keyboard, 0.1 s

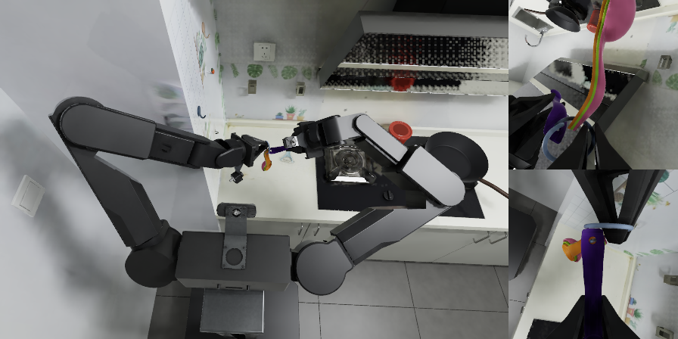R 114 739 515, -60 77 24, -23 -45 86, 14. L 39 740 521, 79 39 47, -60 34 73, 6. Camera 1271, 1 86 51, 100 -1 0

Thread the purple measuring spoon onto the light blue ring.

R> d1 s1 q1 x14 L> x6
